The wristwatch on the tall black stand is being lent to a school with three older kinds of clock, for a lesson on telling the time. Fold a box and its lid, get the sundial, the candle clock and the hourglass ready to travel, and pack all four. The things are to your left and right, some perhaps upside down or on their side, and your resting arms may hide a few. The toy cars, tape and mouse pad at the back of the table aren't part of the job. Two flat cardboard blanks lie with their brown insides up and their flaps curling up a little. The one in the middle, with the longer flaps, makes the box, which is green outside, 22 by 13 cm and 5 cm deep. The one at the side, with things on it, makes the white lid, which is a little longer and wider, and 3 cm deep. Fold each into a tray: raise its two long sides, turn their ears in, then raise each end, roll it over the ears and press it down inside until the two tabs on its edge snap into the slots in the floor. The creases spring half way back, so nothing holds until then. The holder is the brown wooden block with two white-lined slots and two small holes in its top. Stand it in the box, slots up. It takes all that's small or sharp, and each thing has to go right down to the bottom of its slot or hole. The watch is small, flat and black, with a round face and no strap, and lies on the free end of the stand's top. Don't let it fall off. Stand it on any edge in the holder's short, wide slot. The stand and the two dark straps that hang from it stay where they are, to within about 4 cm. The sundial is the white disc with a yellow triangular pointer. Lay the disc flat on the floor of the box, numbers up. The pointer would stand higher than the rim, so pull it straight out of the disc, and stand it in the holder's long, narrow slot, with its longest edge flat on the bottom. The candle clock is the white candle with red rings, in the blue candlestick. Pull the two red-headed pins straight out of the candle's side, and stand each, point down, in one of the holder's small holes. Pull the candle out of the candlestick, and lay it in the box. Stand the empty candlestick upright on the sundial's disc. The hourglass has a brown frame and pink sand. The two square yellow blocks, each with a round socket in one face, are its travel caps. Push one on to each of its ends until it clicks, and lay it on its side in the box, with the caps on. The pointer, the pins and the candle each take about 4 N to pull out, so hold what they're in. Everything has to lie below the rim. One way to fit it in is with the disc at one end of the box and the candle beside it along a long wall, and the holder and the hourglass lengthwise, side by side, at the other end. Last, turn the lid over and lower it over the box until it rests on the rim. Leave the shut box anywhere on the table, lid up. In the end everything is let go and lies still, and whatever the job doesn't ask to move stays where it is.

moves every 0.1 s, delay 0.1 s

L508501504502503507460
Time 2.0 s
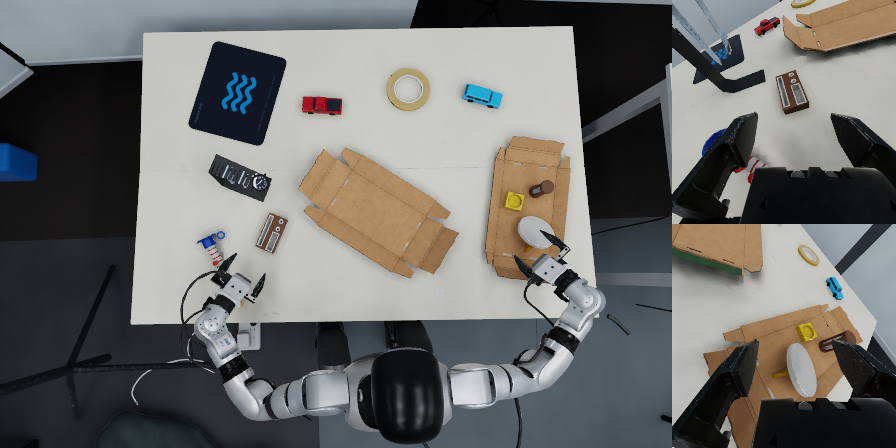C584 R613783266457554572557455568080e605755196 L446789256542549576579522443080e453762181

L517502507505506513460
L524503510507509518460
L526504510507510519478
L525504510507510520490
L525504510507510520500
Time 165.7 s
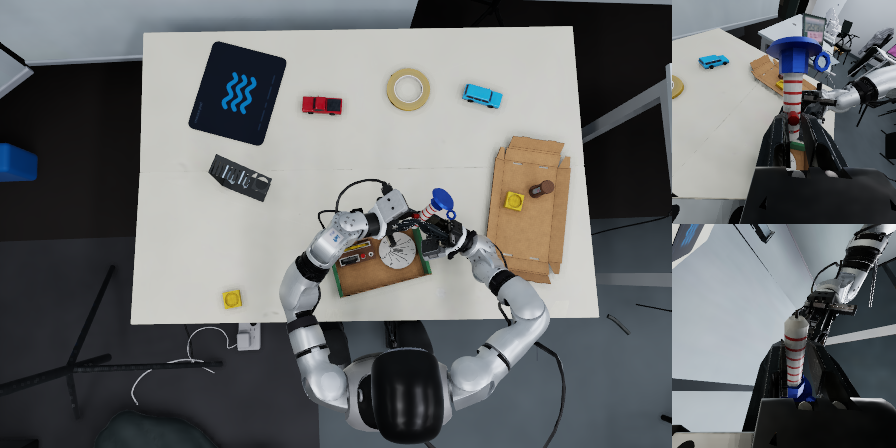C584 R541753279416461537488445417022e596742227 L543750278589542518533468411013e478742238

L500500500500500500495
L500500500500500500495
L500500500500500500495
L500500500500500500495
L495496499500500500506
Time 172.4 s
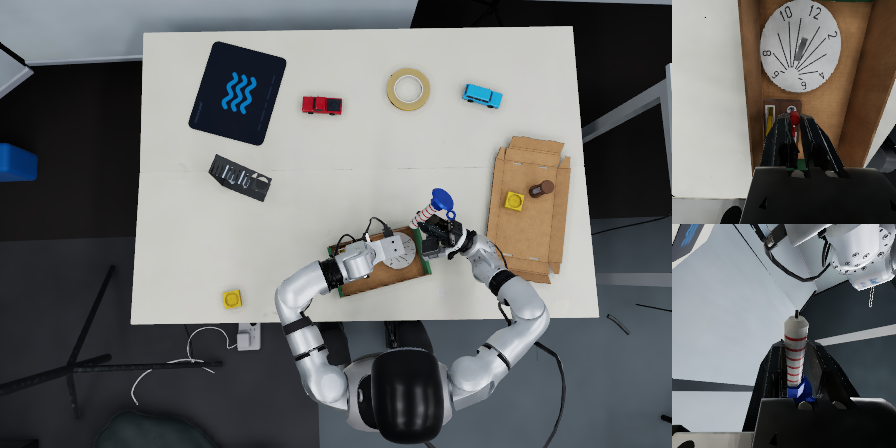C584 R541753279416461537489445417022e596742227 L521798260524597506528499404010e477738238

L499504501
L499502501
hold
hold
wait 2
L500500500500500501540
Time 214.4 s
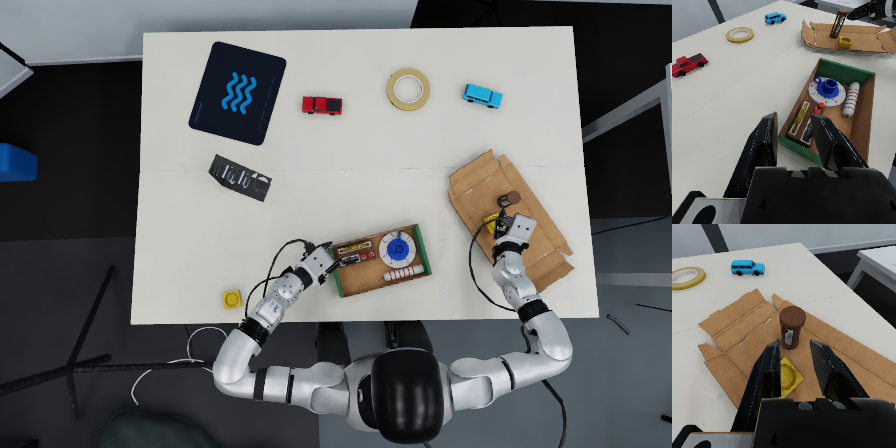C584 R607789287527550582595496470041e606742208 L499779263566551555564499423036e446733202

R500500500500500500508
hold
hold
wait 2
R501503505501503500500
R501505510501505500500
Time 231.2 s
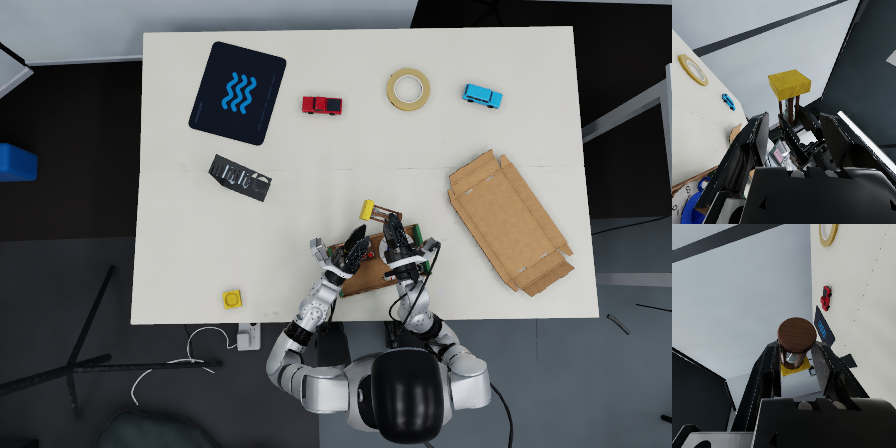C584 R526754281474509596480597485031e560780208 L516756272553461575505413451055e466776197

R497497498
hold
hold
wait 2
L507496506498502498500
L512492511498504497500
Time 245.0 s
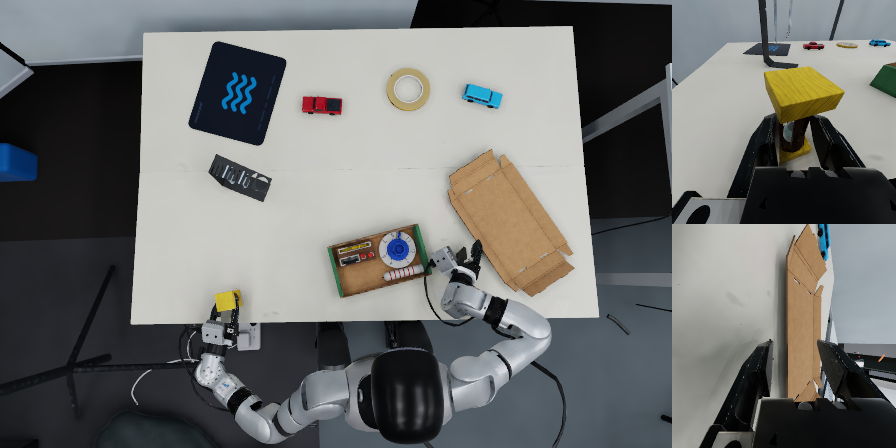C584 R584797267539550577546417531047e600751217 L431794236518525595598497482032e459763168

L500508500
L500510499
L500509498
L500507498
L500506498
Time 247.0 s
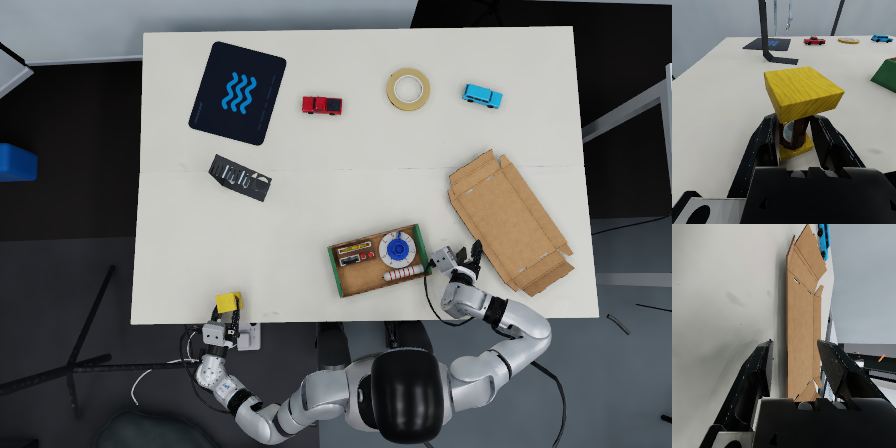C584 R584797267539550577546417531047e600751217 L432795234519528594598496482032e459762168

L525470525496516491490
L529478523494517490490
L531484520493519491490
L532486518492520492490
L530488516491521494490
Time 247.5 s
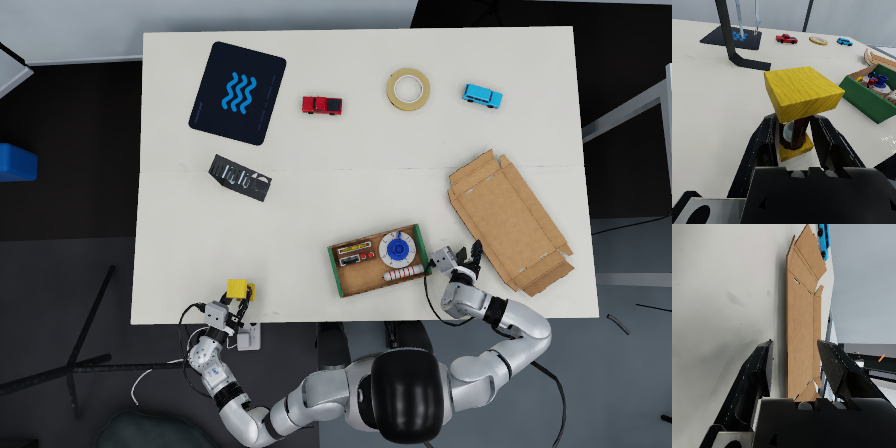C584 R585797267539550577546417531047e600751217 L443787242543536583590481461032e452754170

L530488514491521495490
L529490512491521497490
L528492510491520498490
L527492509491521500490
L525494507490520501490
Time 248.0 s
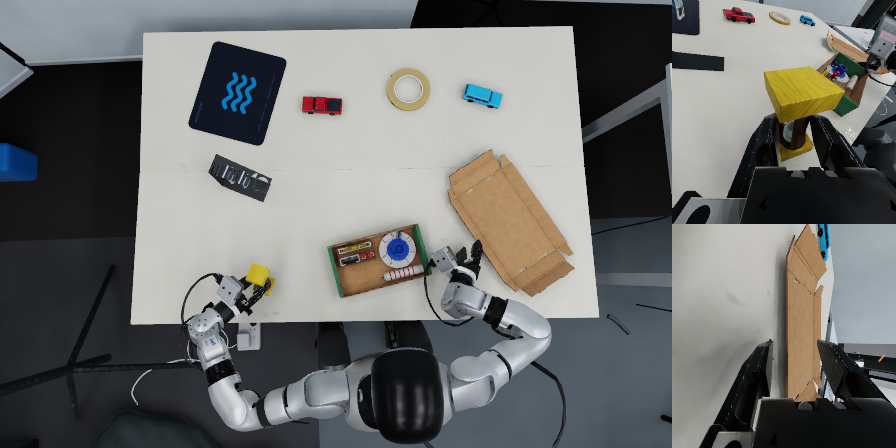C584 R585797267539550577546417531047e600751217 L456784247568545558573470439032e447748181

L524495506490520504490
L524497505490520505490
L524498503490520506490
L524498502490521507490
L524499500489520509490
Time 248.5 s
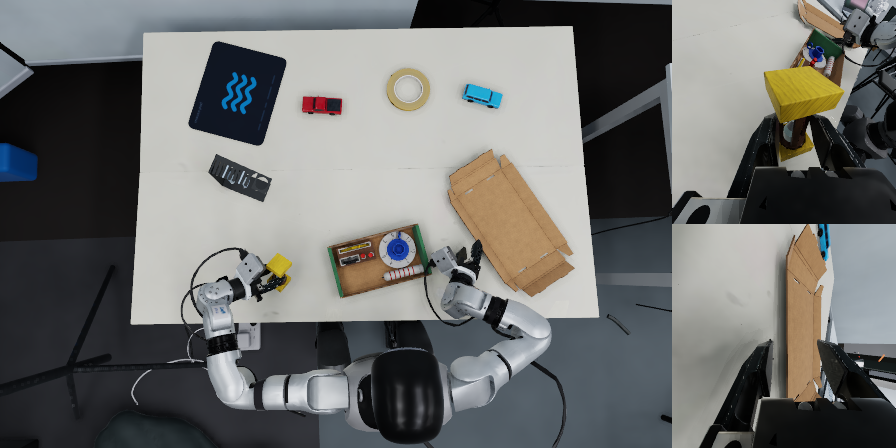C584 R585797267539550577546417531047e600751217 L467782250578556528554463424032e445744194

L523500500490520511490
L522501498490519513490
L522501499491518513490
L523501498491517514490
L523501499492517515490e509491530
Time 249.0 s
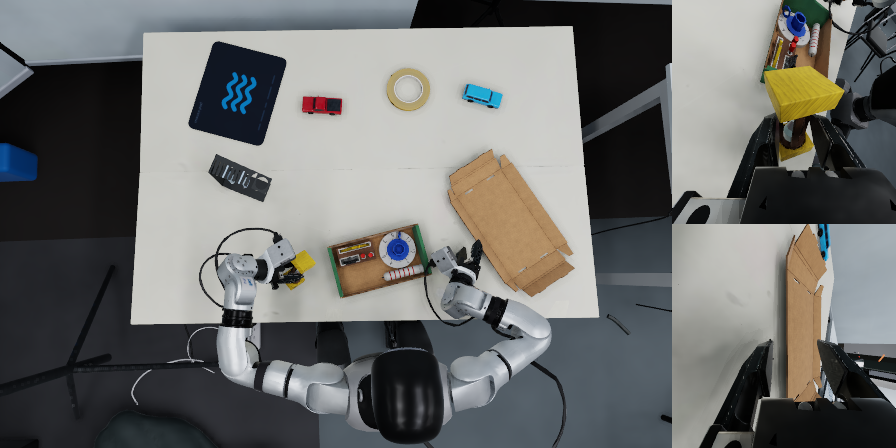C584 R585797267539550577546417531047e600751217 L478783250571570497536459416032e448743207

L523501499493516517490e511488530
L523502497493516517490
L524504496493514518490
L523502498495513519490
L524501499497512521490
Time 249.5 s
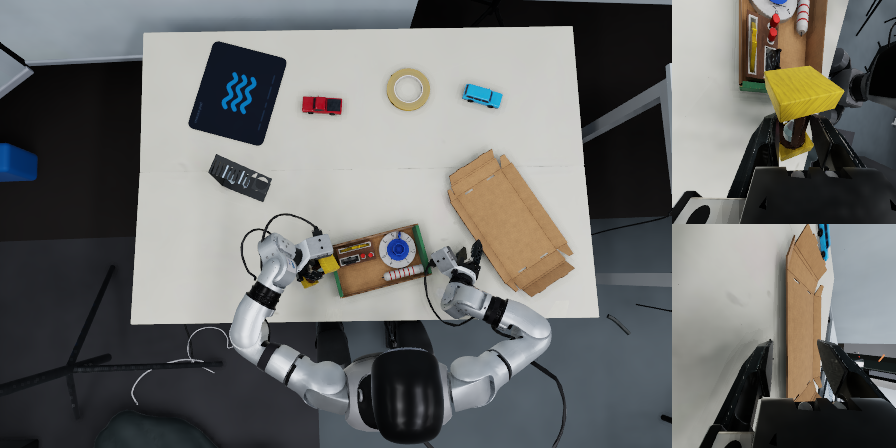C584 R585797267539550577546417531047e600751217 L490784249549583473525457413032e454741221

L524501499498511521490e529483533
L525501498499510522490e534481533
L525502497499509522490
L525504495499507521490
L521502499502504519490
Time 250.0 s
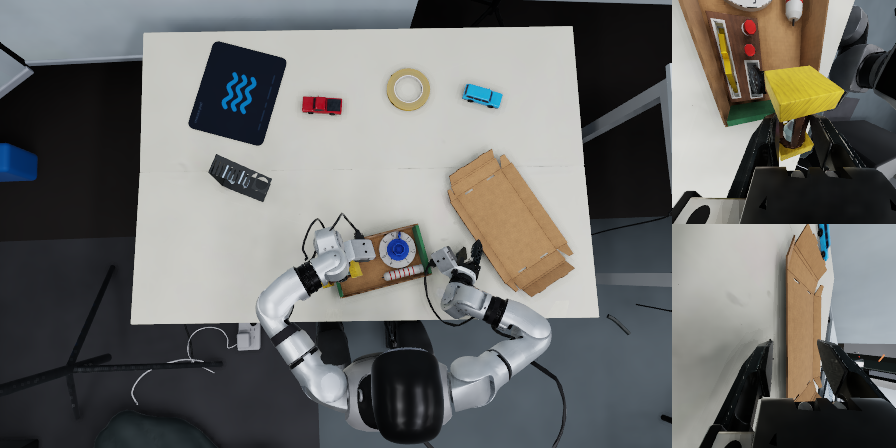C584 R585797267539550577546417531047e600751217 L502787247514592463520461410032e469736235

L517500502503502516490
L514499503504501512490
L512498503504500509490e526486506
L510497504504500507490e522485504
L510495501502500506490
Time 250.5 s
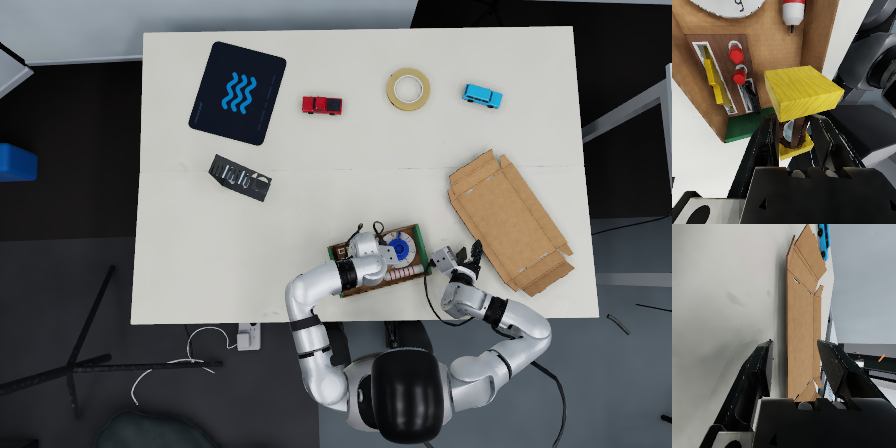C584 R585797267539550577546417531047e600751217 L509789245492593465523467408032e484734240

L509497502502500505490
L509496503503500504490
L509496504504500504490
L508495504504500504490
L506495505503500502490
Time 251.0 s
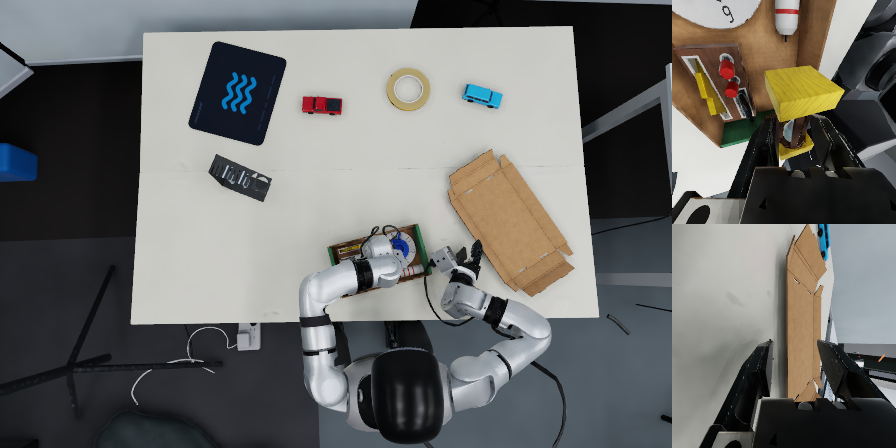C584 R585797267539550577546417531047e600751217 L512790243484592465525469408032e491733241

L504494506
L503494506
L503494506503501500490
L503494505503501500490
L503494506503501499490
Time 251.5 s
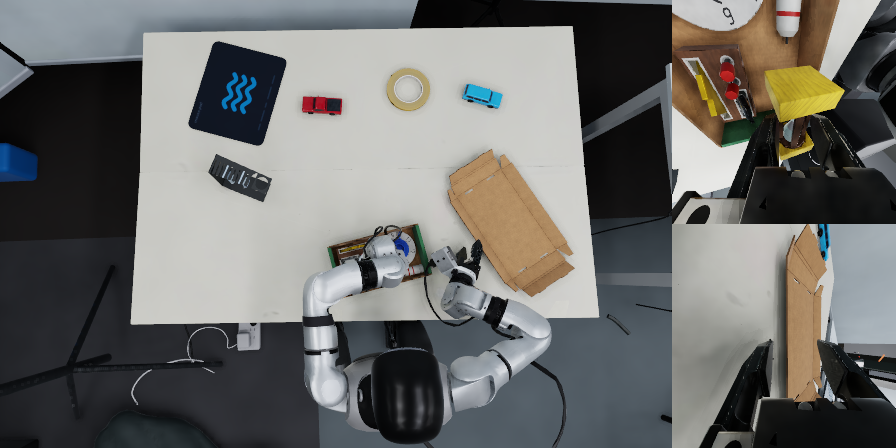C584 R585797267539550577546417531047e600751217 L513790243483592465525470408032e493732241

L503496504
L502497502
L501498502
hold
hold
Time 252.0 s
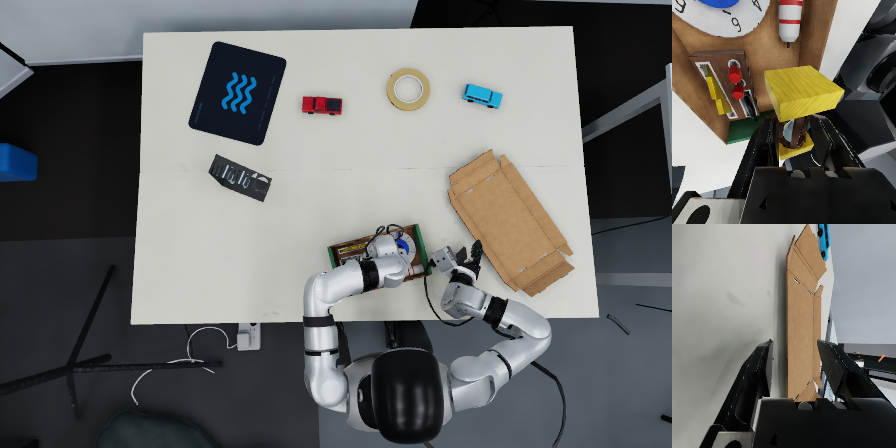C584 R585797267539550577546417531047e600751217 L514789244483593467524472407032e493732241

hold
L499511499
L498520498501500501490
L498521498
L499517499
L499516498
L500515498
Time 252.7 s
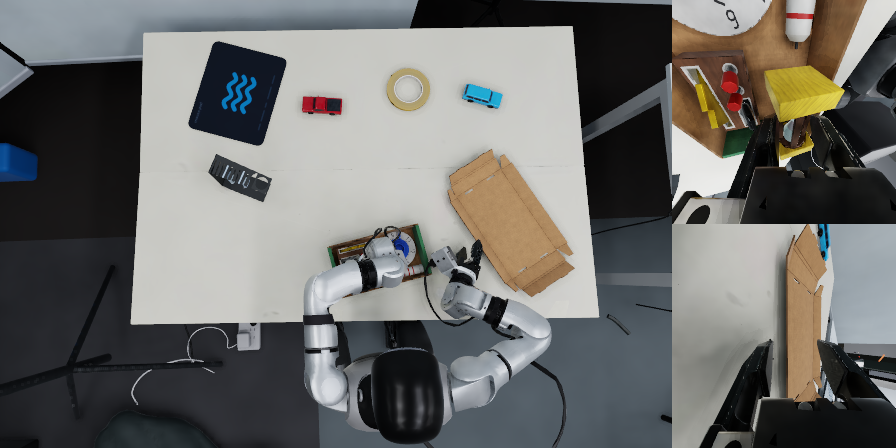C584 R585797267539550577546417531047e600751217 L513796244483593468525472407032e493736241

L500512500
L500508500
L501508500
L501509499
L501509500e503500500
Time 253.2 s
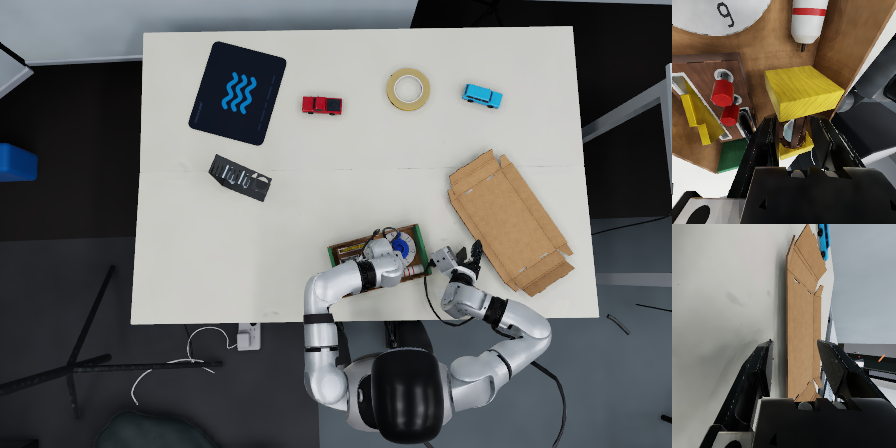C584 R585797267539550577546417531047e600751217 L512800244483593468526472407032e493740241

L500509500e503499500
L501507497
L500505497
L500503497
L500502497
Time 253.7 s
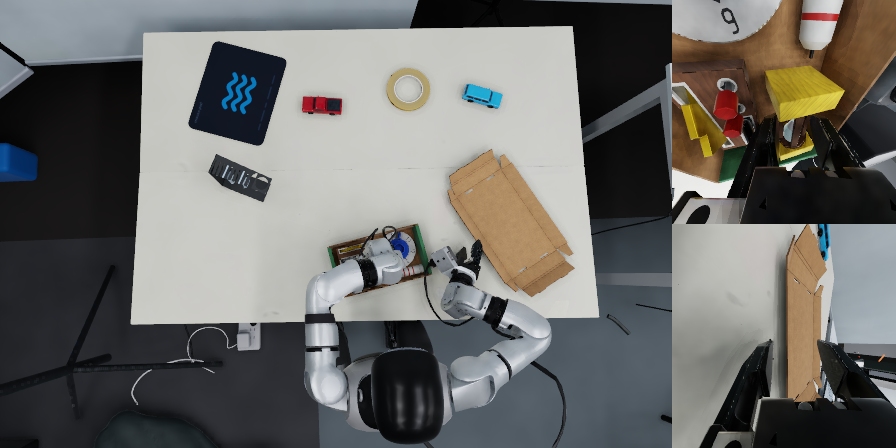C584 R585797267539550577546417531047e600751217 L513802245483594469525474407032e494740241

L500502497
L500502497
L499502498
hold
hold
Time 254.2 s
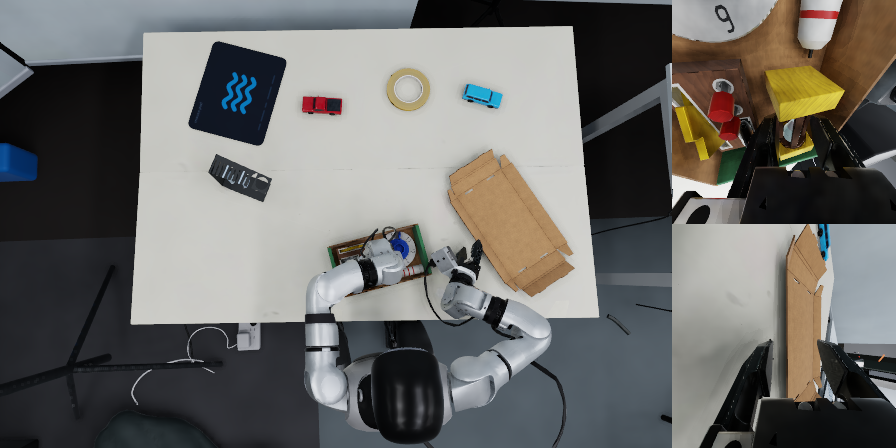C584 R585797267539550577546417531047e600751217 L513803244483593468525473407032e494740241

hold
hold
L500500500501500500514
L500500500501500500505
hold
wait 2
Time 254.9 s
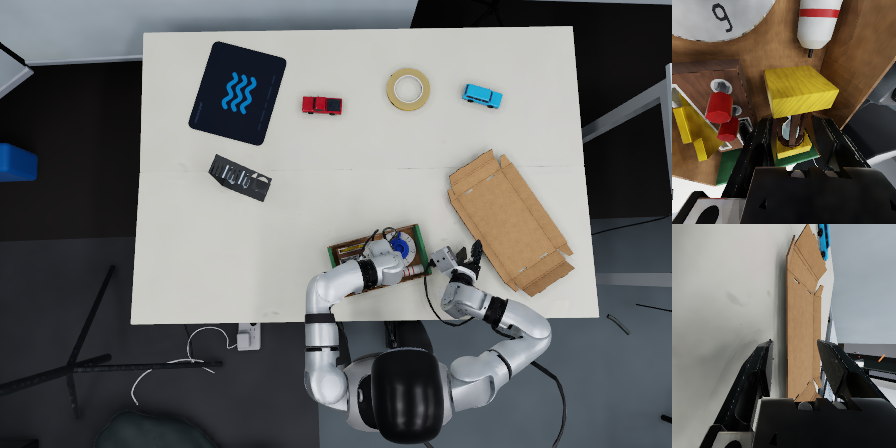C584 R585797267539550577546417531047e600751217 L513803244482593469525474407037e494740241

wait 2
L502490503
L504480507
L507470514501499498500
L508468519503499496500
L509478525507498491500
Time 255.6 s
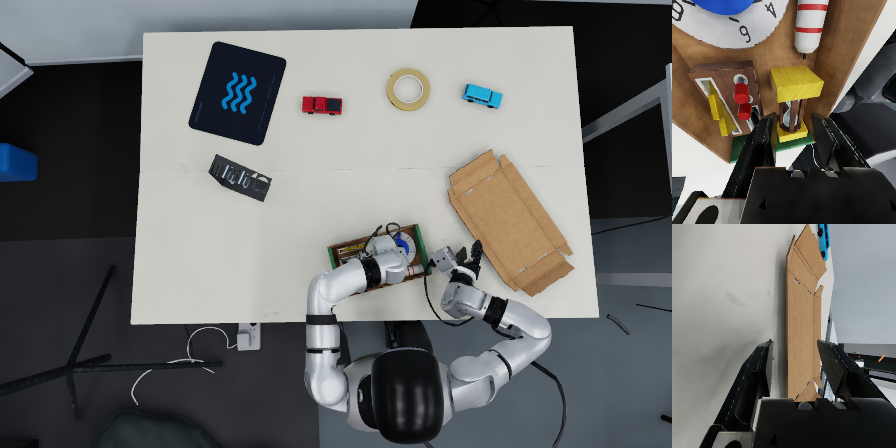C584 R585797267539550577546417531047e600751217 L515795247484594470524475406037e494735241

L509490530511498487500
L511496533513498484500
L512496536516499483500e485498499
L512495534515499484500e487498499
L512495527512499486500
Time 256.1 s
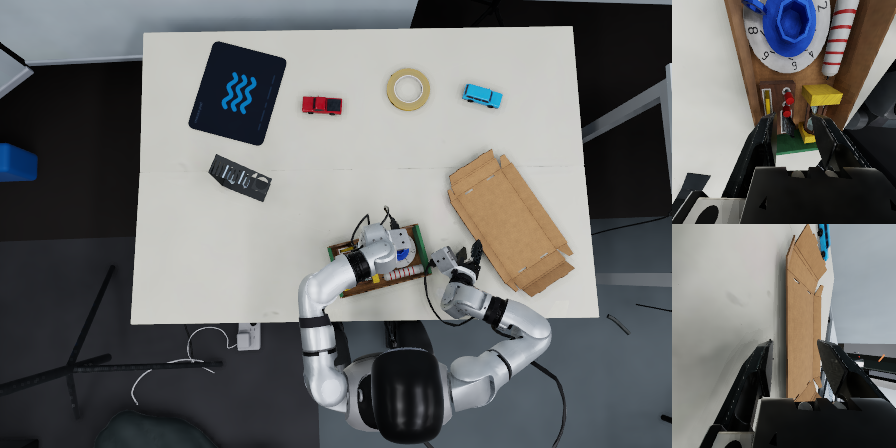C584 R585797267539550577546417531047e600751217 L518791260503599486524486404037e490732241

L511496524510499488500
L507497516506499493500
L505496514506499494500
L504496514506499495500
L505497513506500494500
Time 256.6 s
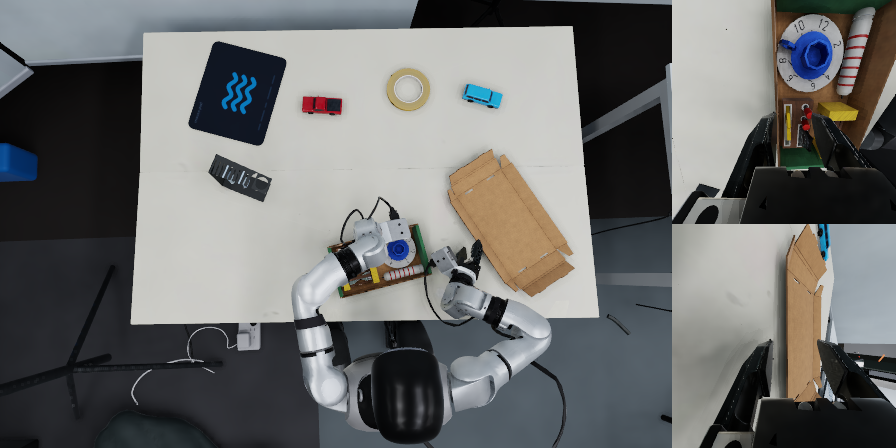C584 R585797267539550577546417531047e600751217 L521791267517598497524493403037e486732241

L504497512505500495500
L503497512505500495500
L504496513506500495500
L503496513506499495500
L502496510504499497500
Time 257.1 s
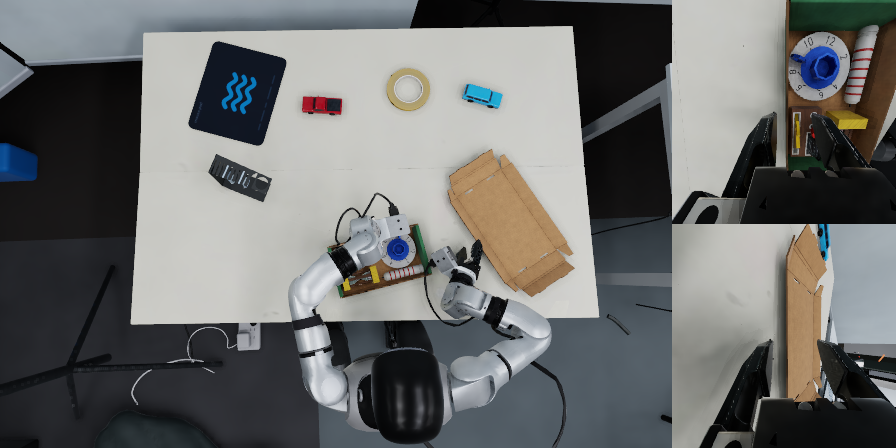C584 R585797267539550577546417531047e600751217 L523790271524597502524496403037e484734241

L501497506
L501498504
L502498503
L502498503
L502498503
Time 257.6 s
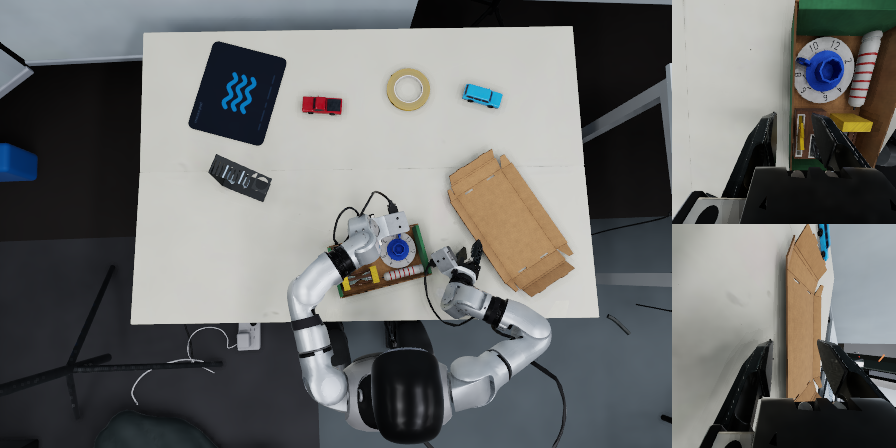C584 R585797267539550577546417531047e600751217 L523790272526597504525498403037e484734241

L501498502
L501498501
hold
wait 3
L503507500500500500486
L505514500500499500486
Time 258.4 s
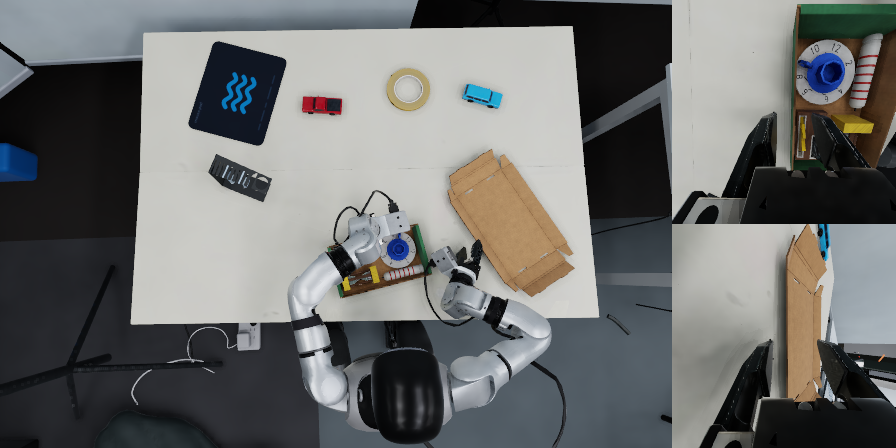C584 R585797267539550577546417531047e600751217 L523790273526596505524499403034e484734241

L504515500500499500492
L502513501
L502511501
L503511501
L501509501
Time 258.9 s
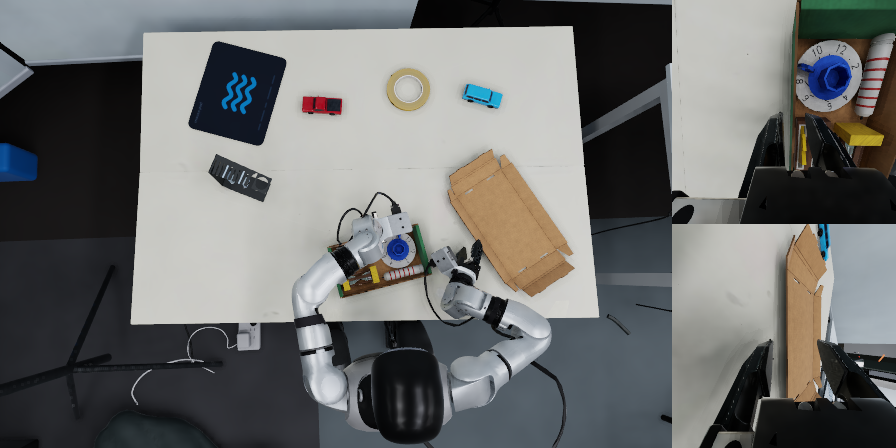C584 R585797267539550577546417531047e600751217 L525795273526596505525499403023e486737241

L500509500
L500510500
L501511500
L500509500
L499506500
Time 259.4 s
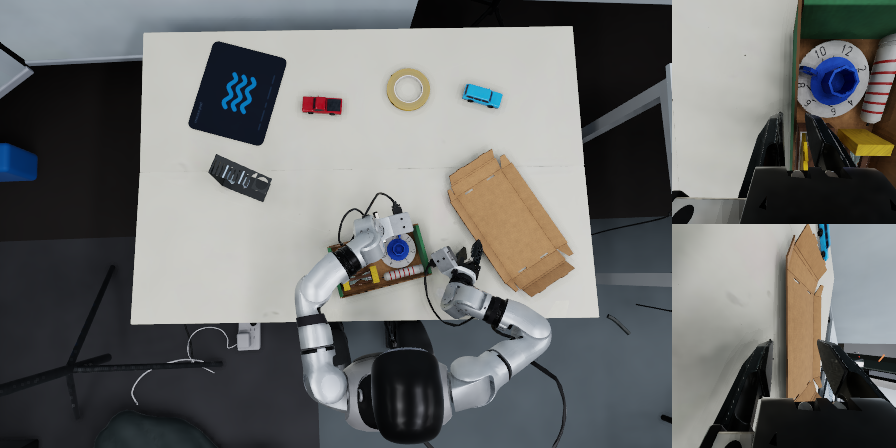C584 R585797267539550577546417531047e600751217 L527798273527596506525499403023e488739241

L499504499
L499504499
L499503499
L499503499
L499502499
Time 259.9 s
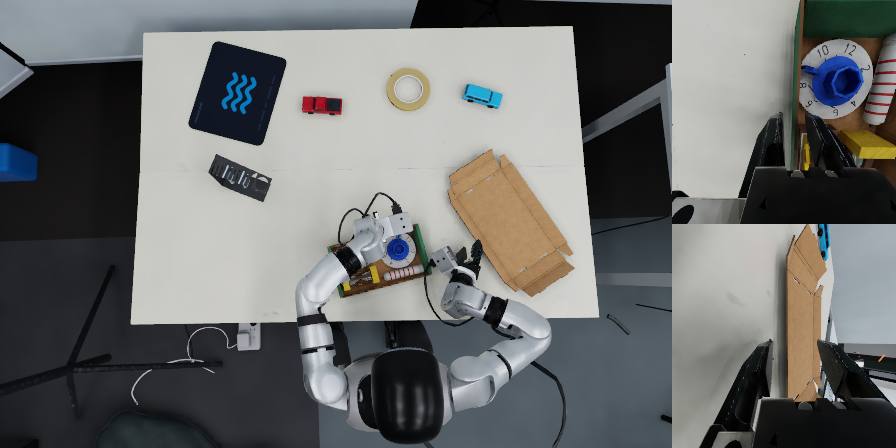C584 R585797267539550577546417531047e600751217 L526799274526596506525499403023e488740241

L499502499
hold
hold
hold
hold
R500500500500500500470 L500500500500500500477
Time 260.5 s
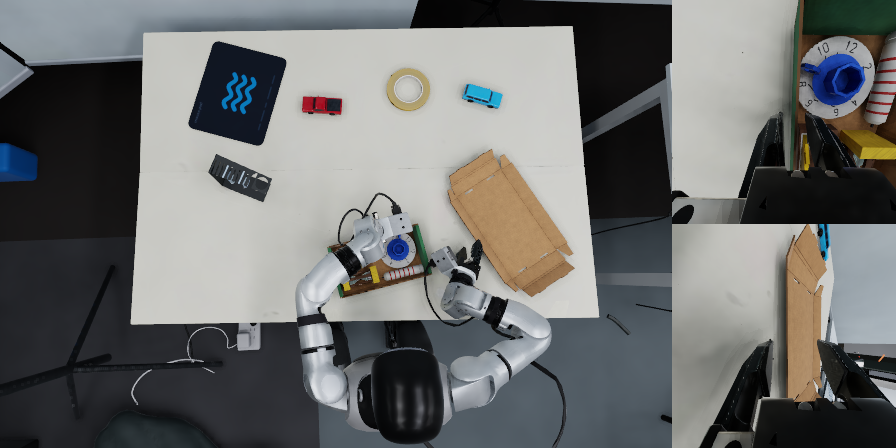C584 R585797267539550577546417531047e600751217 L526799273526596505525499403023e488740241

R500500500500500500470 L500500500500500500477
R500500500500500500482 L500500500500500501491
hold
hold
hold
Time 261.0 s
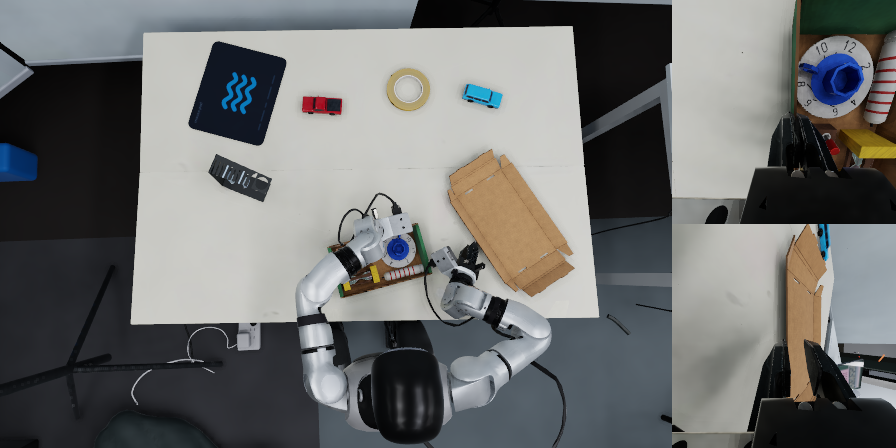C584 R585797267539550577546417531018e600751217 L526799273526596505525499403002e487740241

hold
L494500500500497500499
L488500500500495500499
L484500500500493500499
L482500500500493500499
L481500499499492499499
L479500499499492499499
L475500498499490500499
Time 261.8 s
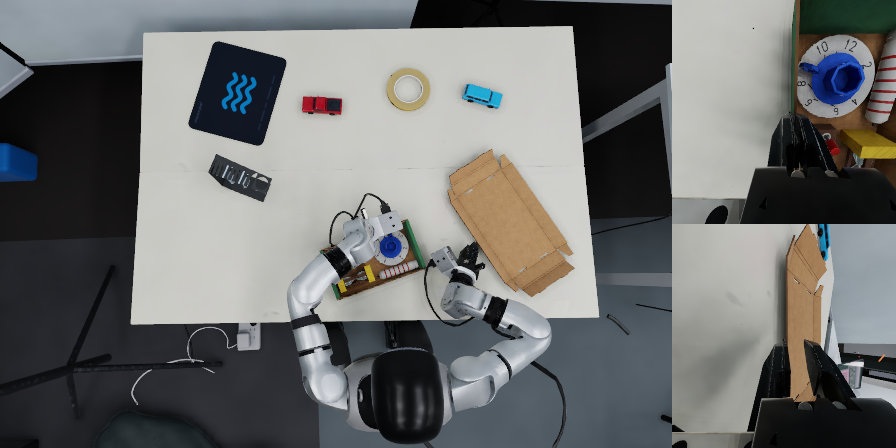C584 R585797267539550577546417531018e600751217 L520799274525596509534500406002e482740240

L473500497499489500499
L468500497499487500499
L465500497499486500499
L461500496499485500499
Re499506497 L459500496500484499499
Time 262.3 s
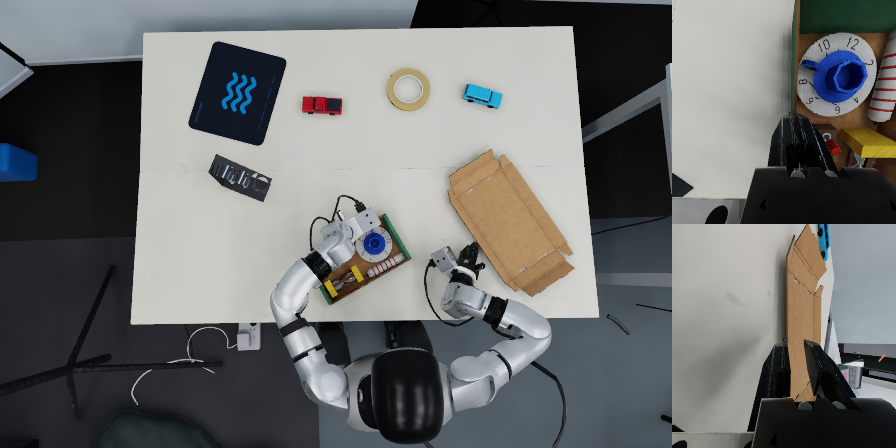C584 R585797267539550577546417531018e600751217 L506799274523596513550499413002e473741236

Re499506496 L470500496500487499499
R500498502 L470500496500487500499
R499497503 L465500495499486500499
L466500495499486499499
L465500494499486500499
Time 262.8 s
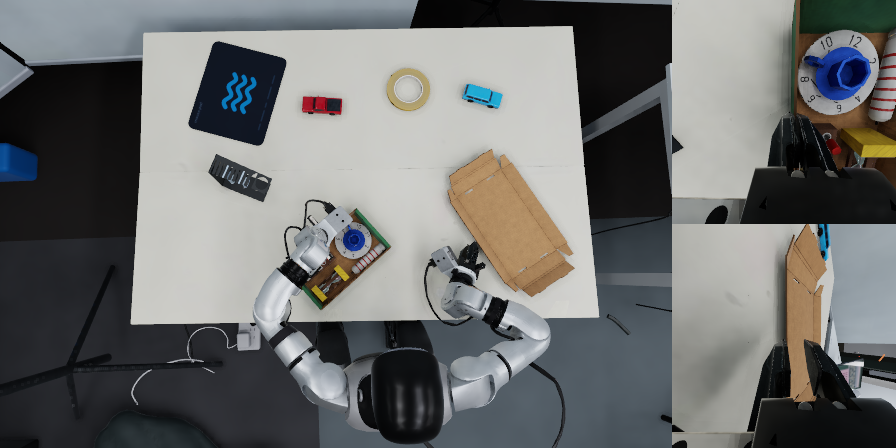C584 R585797267539550577546417531018e600752216 L491799273520596518567500426002e464741231

L463500494499485500499
L466500495500486500499
L464500495500485500499
L460500493500483500499
L463499494500485500499
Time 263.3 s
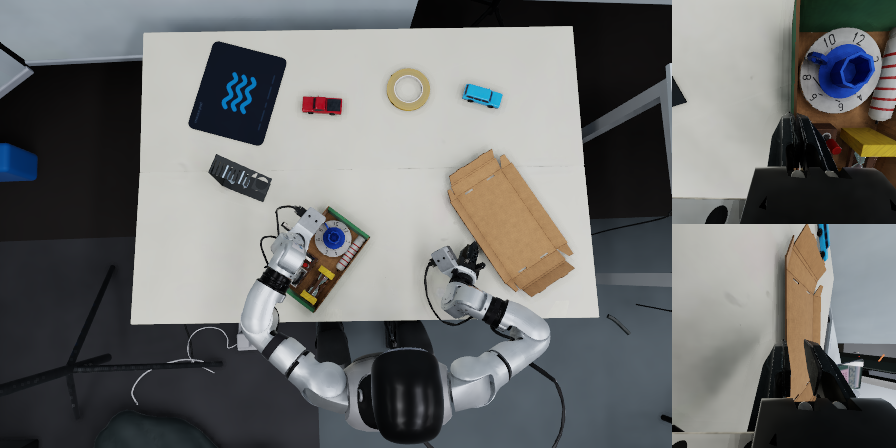C584 R585797267539550578546417531018e600752216 L477799271516596521581499441002e458741225

Re499506497 L463499493500485500499
Re499506496 L460500493500483500499
L463500493500484500499
R501498501 L462499494500484500499
L459499492500483500499
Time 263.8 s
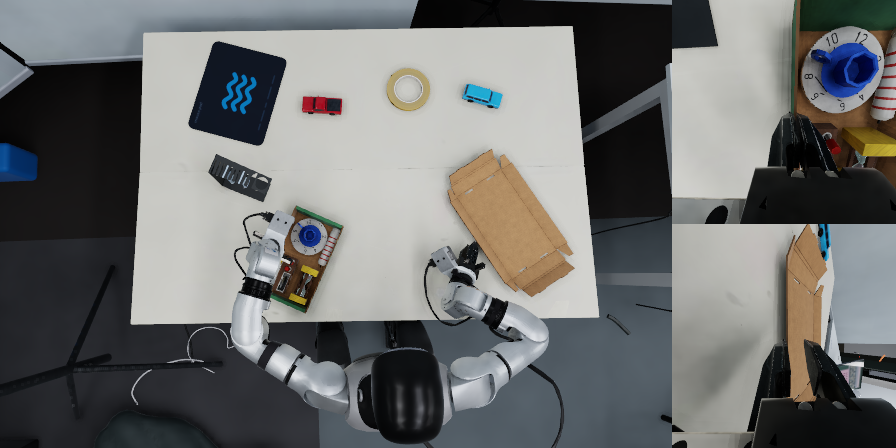C584 R585797267539550577546417531018e600754215 L462799269511597524592499460002e453740220

L461499492500484500499
L461499491500483500499
L462499491500483500499
L465499491501485501499
L469499492501487501499
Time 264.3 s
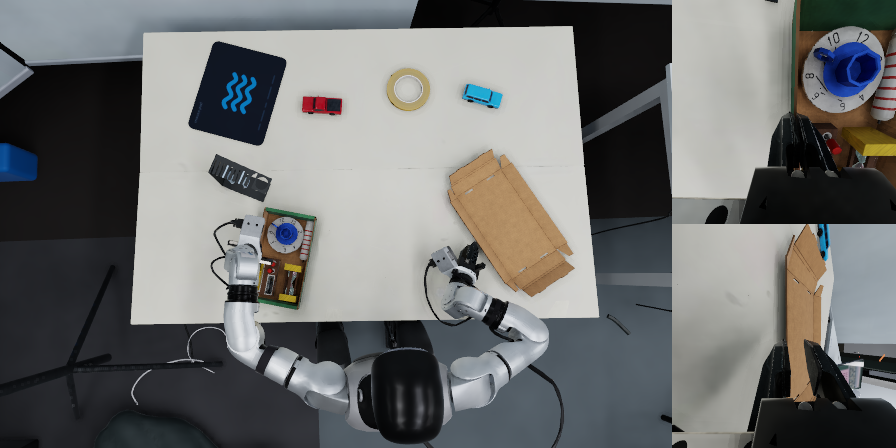C584 R585797267539550578546417531018e600754215 L447799266506597525598499482002e451739217

Re498506497 L473499493500489500499
Re498507497 L475499493500490501499
L479499494500492501499
R499498502 L484499494500494501499
L483499494500494501499
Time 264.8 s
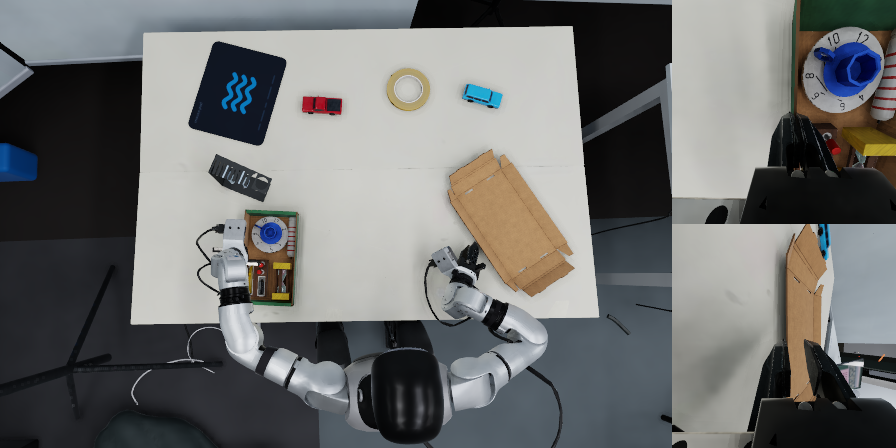C584 R585797267539550577546417531018e600755214 L439799265503597526600498495002e451739217

L485499495500495501499
L485499495500495501499
L486499495500495501499
L486499495500495501499
L489499496500496501499
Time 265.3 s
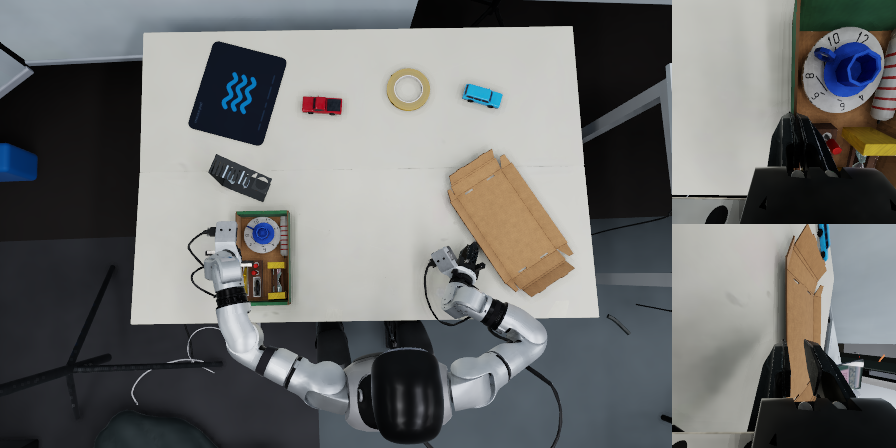C584 R585797267539550578546417531018e600755214 L435799263502597526600498501002e451739217

L492499497
L494499498
L494499498
L495499498
L496499498
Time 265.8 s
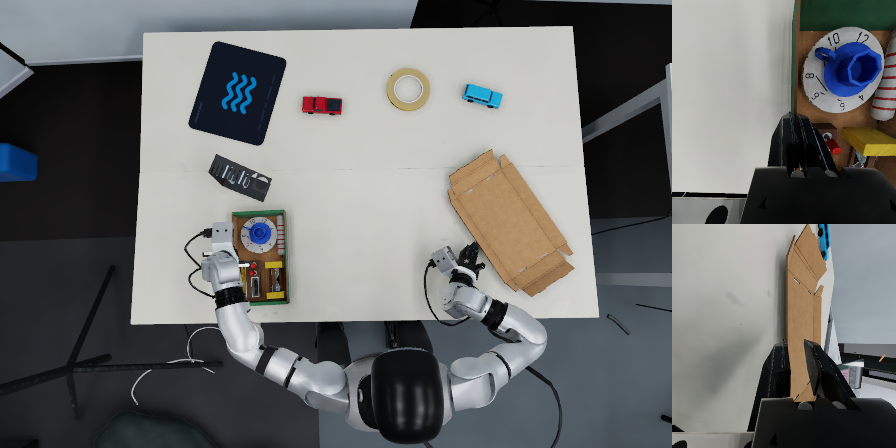C584 R585797267539550577546417531018e600755214 L433799263501597526600498504002e451739217

L497499498
L497500499
L498500499
hold
hold
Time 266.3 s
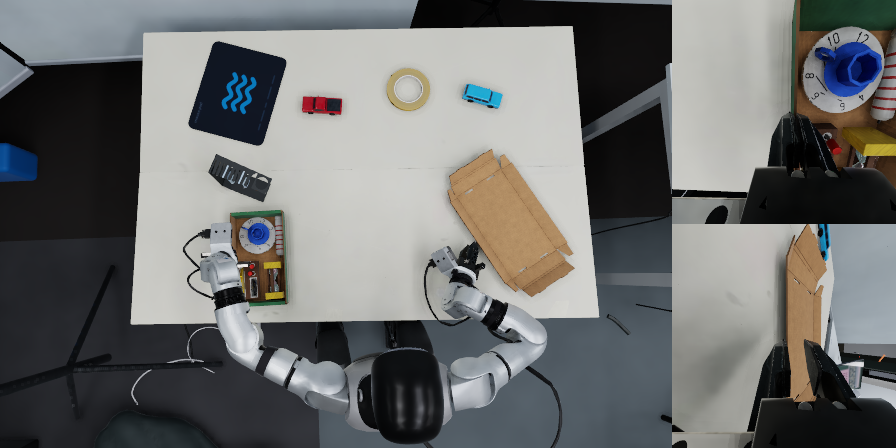C584 R585797267539550577546417531018e600755214 L432799263500597526600499504002e451739217

hold
L500500500500500500514
L500500500500500500509
L501500500500500500505
L502501500
L502501500
L503501500
